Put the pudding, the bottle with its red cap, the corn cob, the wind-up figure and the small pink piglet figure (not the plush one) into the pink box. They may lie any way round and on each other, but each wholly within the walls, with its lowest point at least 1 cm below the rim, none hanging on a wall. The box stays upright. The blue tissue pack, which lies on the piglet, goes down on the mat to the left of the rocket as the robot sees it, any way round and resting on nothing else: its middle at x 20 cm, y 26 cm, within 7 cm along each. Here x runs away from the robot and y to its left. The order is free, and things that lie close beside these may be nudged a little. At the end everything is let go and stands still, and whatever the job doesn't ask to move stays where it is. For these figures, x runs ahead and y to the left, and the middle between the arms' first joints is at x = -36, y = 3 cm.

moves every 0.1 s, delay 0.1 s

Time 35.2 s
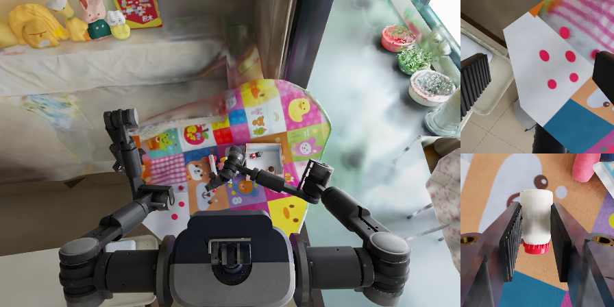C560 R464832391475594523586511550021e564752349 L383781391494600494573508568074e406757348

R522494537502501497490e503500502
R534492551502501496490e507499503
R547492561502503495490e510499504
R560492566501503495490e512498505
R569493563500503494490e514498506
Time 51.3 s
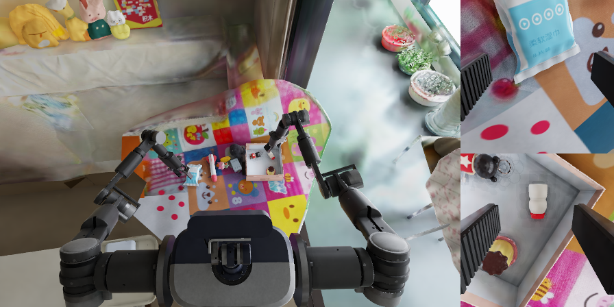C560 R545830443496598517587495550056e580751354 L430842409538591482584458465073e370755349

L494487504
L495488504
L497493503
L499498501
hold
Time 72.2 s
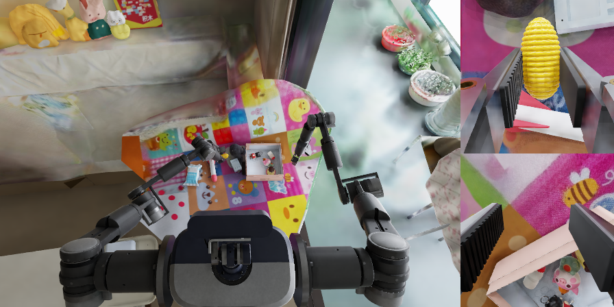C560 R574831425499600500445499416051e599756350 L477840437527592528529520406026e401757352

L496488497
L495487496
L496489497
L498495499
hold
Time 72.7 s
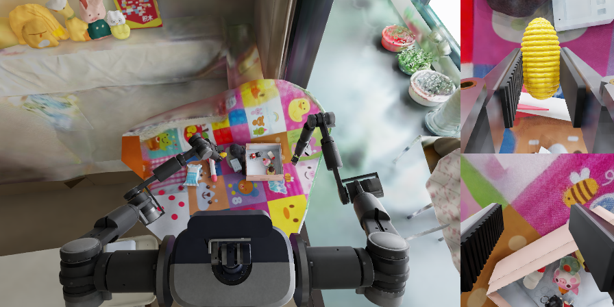C560 R574831425499600500445499416051e599756350 L475834436527592528528520406026e398757351

hold
hold
L529499495501501496490e511501499
L594494483503502488490e539500497
L642484468504504482490e560496494
L618482466503505485490e551494494
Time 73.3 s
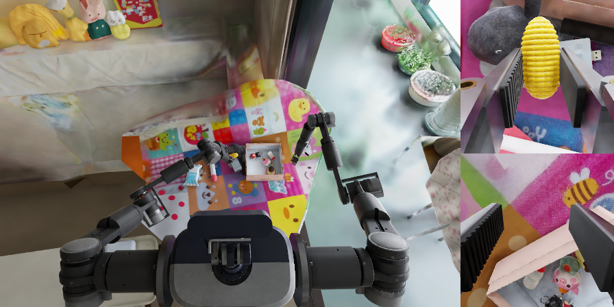C560 R574831425499600500445499416051e599756350 L499832432538587531530519407026e404757351

L556489480501503493490e525497496
L513498494
hold
hold
hold
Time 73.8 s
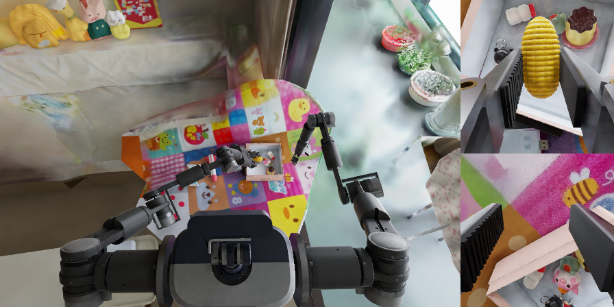C560 R574831425499600500445499416051e599756350 L522828425548582531529518406026e416756349

hold
L500506500
L500512500
L499514500
L500514499e509507491
L500515499e510507490
L502510498
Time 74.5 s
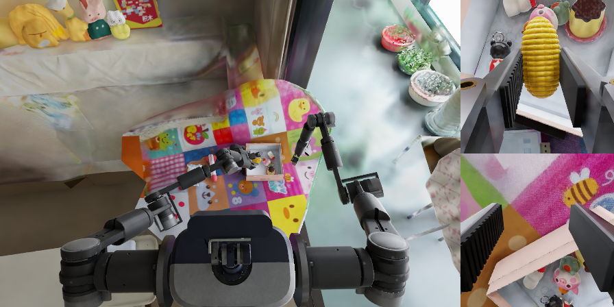C560 R574831425499600500445499416051e599756350 L521834426547582531529519406026e418758347

L501509499
L500512500
L500515499
L500515499
L500515499
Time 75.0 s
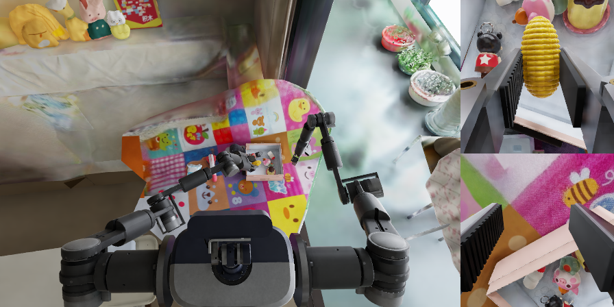C560 R574831425499600500445499416051e599756350 L521841426548582531529518406026e420759345

L500509500
L500506500
L500506500
L500504499500500501515
L500501499500500501515
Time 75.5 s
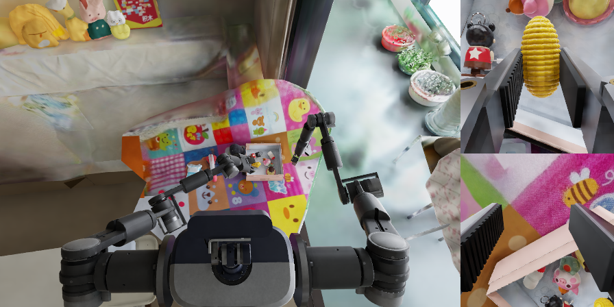C560 R574831425499600500445499416051e599756350 L521845426547583531529518406026e421759345

L501499500500500500514
L500499500500500500505
L497494498
L495490496
L493489496
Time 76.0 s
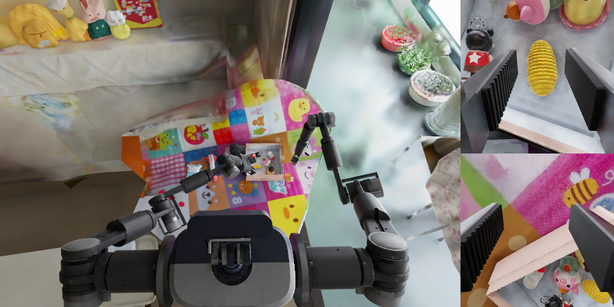C560 R574831425499600500445499416051e599756350 L521843425547583530529518406038e421760344

L492489496
L492489496e491509494
L492489496e492509494
L496492497
L495492497
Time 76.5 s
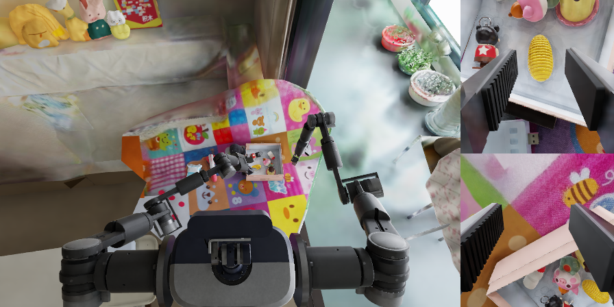C560 R574831425499600500445499416051e599756350 L518837422547583530528518406038e416763343

L494489496
L493488496
L493489496
L493489496
L495492498
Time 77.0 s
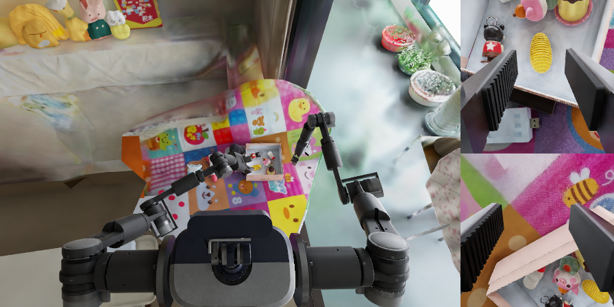C560 R574831425499600500445499416051e599756350 L515832420547583530529518406038e412765342

L498496499
hold
hold
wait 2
L499501500500499500500e500500500
L498501501498497499500e500500500
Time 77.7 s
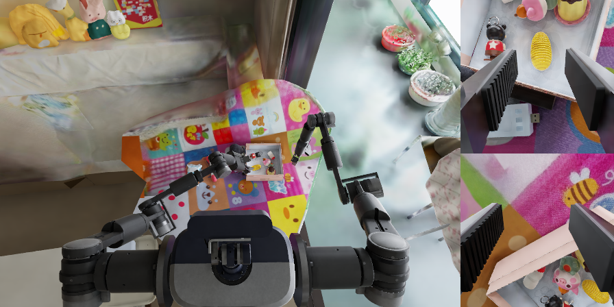C560 R574831425499600500445499416051e599756350 L514830420547583531529518406038e410765342

L497501502497494499500e502500499
L496501503496490499500e503500499
L495503502494488499500e504500499
L494503503493485498500e505500499
L494502504493483497500e505500498
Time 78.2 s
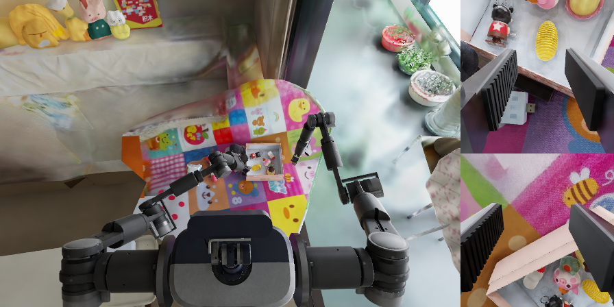C560 R574831425499600500445499416051e599756350 L510832421543584532545510411038e411765342

L492504504492482498500e506500498
L491504504491480497500e507500498
L491503504492478497500e506500498
L490504504492477497500e506500498
L490503504492477496500e507500498
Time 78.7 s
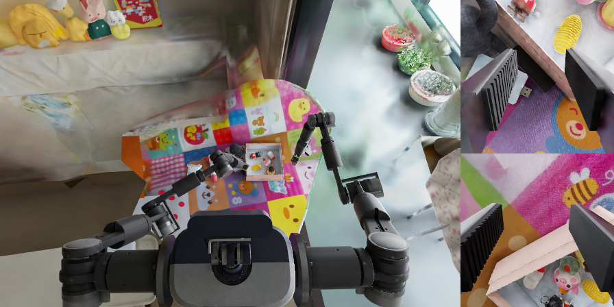C560 R574831425499600500445499416051e599756350 L505834424535587534576494435038e414765341

L490503503492477496500e507500498
L489504503492476497500e508499498
L489503503493476497500e508499498
L491502502494477496500e506500498
L491502502495478496500e506500498
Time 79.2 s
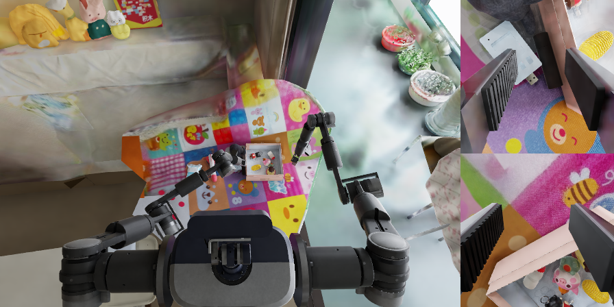C560 R574831425499600500445499416051e599756350 L499835426526590535596482477038e417765340

L490502501495480497500e506500498
L491502501495482497500e506499498
L493501501497483497500e506499499
L494501501497485498500e505499499
L495501500498489499500e504499499
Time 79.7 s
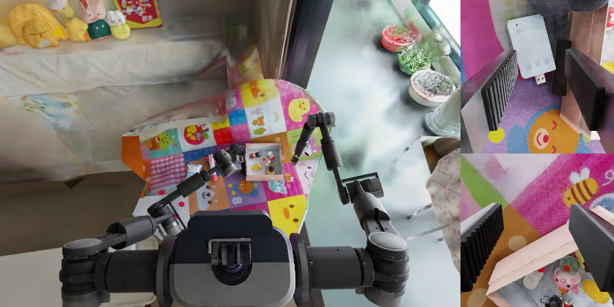C560 R574831425499600500445499416051e599756350 L494837426518591536596475514038e420765339

L497500500499492499500e503500499
L499501500499495499500e501500499
Le501500500
hold
hold
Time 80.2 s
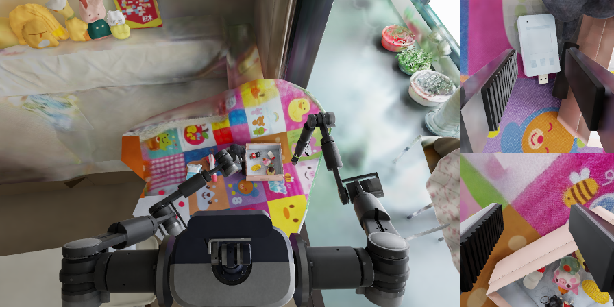C560 R574831425499600500445499416051e599756350 L492837426516592536594474525038e421765339

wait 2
L500505503500500500516
L501511505500500500516
L500512506500500500512e493493510
L500509504e491493512
L498508506
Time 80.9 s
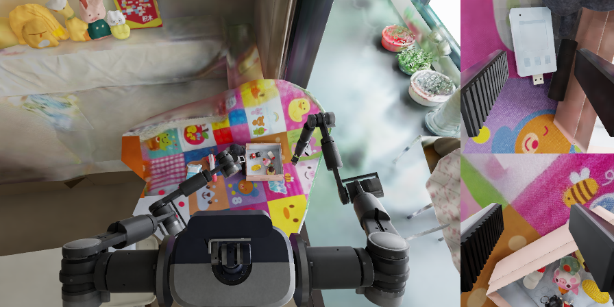C560 R574831425499600500445499416051e599756350 L494841427517592535593473525052e421764340

L500511506
L502513505
L503513505
L502512505e503492506
L502512505e503492507
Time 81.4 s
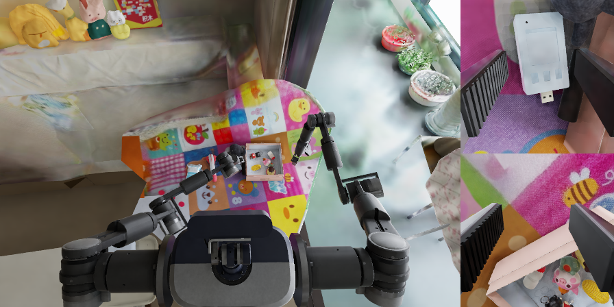C560 R574831425499600500445499416051e599756350 L494848430516592535593474525052e422761343

L500508505
L500507503
L502506503
L501504502500500500495
L501501501501500500495
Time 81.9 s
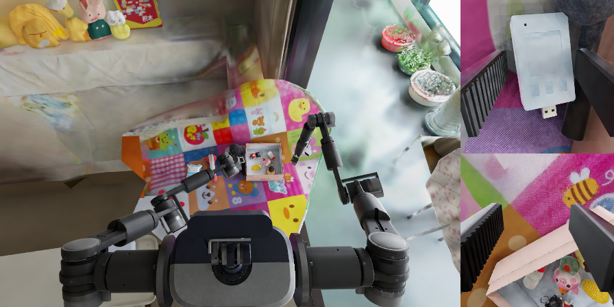C560 R574831425499600500445499416051e599756350 L494852432516592536593474525052e424758345

L500499500501500500495
L500500500500500500492
L500500500500500500492
L500499500500500500492
L500500500500500500492
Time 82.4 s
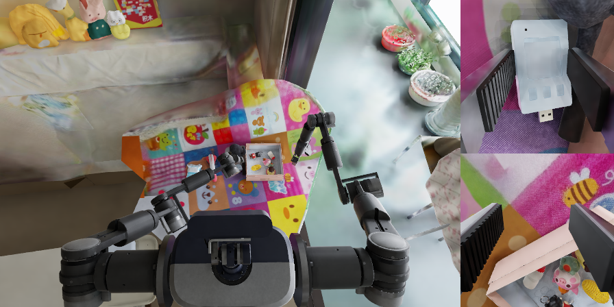C560 R574831425499600500445499416051e599756350 L495852432516592537593474524041e424758344

L500500500500500500495
L497499495500500500495
L494498490500500500506
L495500492
L495502492
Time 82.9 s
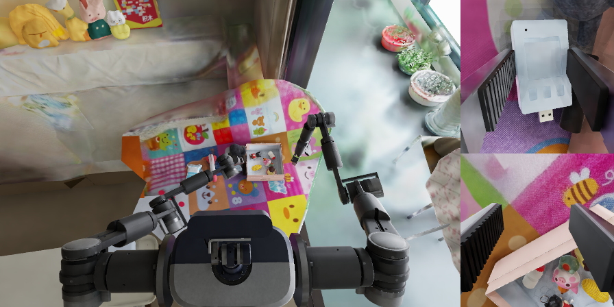C560 R574831425499600500445499416051e599756350 L494851430517592537593473524040e422761343

L494502489
L495503491
L498502497
L499501499
L500500499500500500514
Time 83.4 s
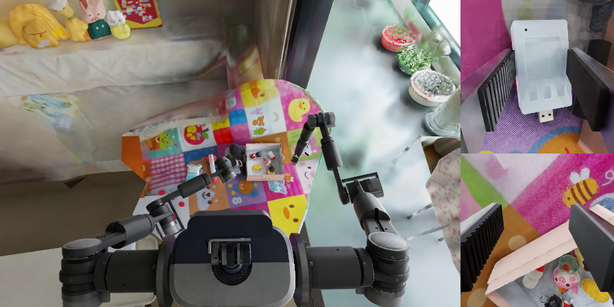C560 R574831425499600500445499416051e599756350 L492851427517592537593473524040e418764341

L500500500500500500514
L500500500500500500512
L500499500
L499494498
L498489496
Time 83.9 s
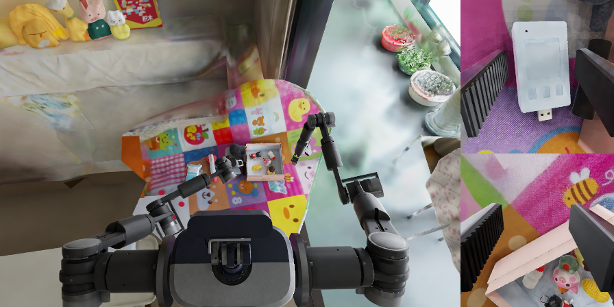C560 R574831425499600500445499416051e599756350 L492851427517592537593474524052e418764341

L497487495
L497487495
L498488495
L498488495
L498488495
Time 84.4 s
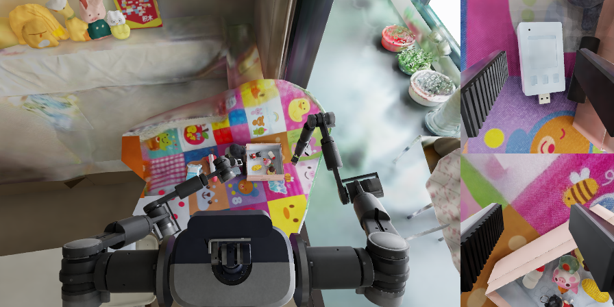C560 R574831425499600500445499416051e599756350 L491844424516592537593474524052e415766340

L498488495
L498487495
L497487495
L498492497
L500498499
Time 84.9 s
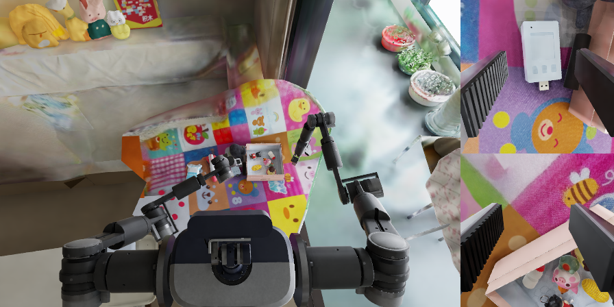C560 R574831425499600500445499416051e599756350 L490838422516592537593474524052e413767340

hold
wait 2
L495498496499500502500e500499501
L482494486498500508500e497498503
L467488477497500513500e494498504
L459483472497500516500e492498505
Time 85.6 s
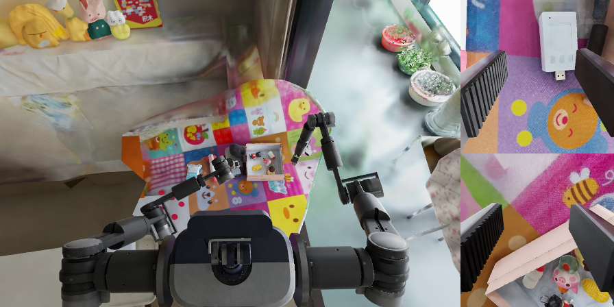C560 R574831425499600500445499416051e599756350 L484837416508594534595482525052e412767340

L461482474497500515500e493497505
L474486483498501510500e495498503
L491494495500500503500e497500501
L499498499
L500500500
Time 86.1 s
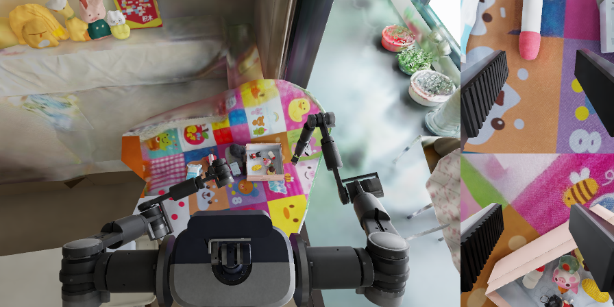C560 R574831425499600500445499416051e599756350 L470831407491595530597500526052e409766341

hold
hold
hold
hold
hold
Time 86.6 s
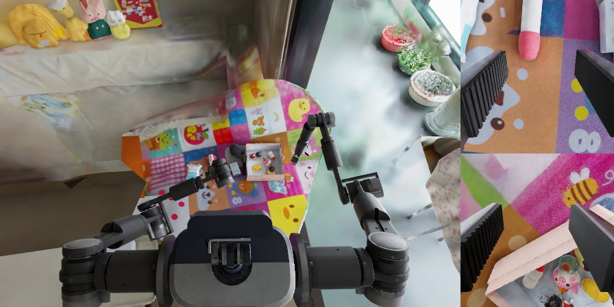C560 R574831425499600500445499416051e599756350 L470830407492595530597500526052e409766342

hold
hold
hold
hold
hold
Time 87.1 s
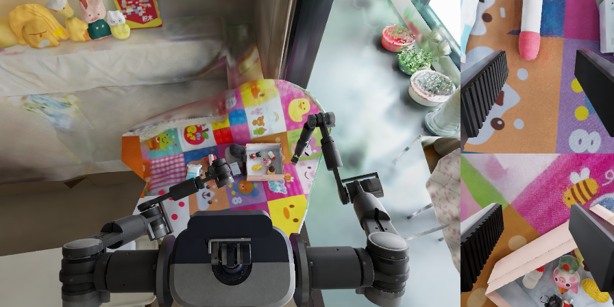C560 R574831425499600500445499416051e599756350 L470831407492595530597500526052e409766342

hold
hold
hold
hold
hold
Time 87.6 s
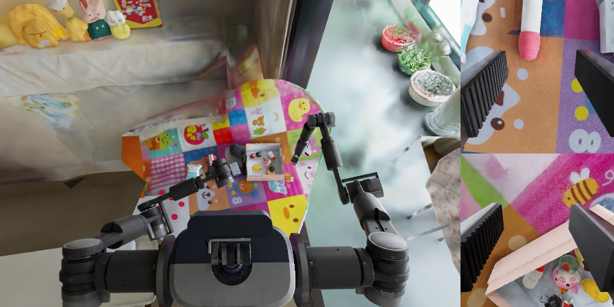C560 R574831425499600500445499416051e599756350 L470831407492595530597500526052e409766342

done
